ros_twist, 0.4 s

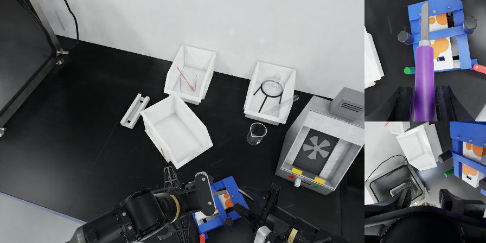R 369 -104 177, 38 86 -35, -53 -10 -84, 40. L 320 22 196, 41 -24 -88, -83 -50 -25, 17. Camera 171 -8 790, 51 16 -84, 30 -95 1

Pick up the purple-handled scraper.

right_twist: {linear: {x: -0.001, y: 0.001, z: 0.002}, angular: {x: 0.01, y: 0.01, z: 0.02}}
right_gripper: {position: 0.040}
left_twist: {linear: {x: 0.000, y: 0.000, z: 0.000}, angular: {x: 0.00, y: 0.00, z: 0.00}}
left_gripper: {position: 0.000}
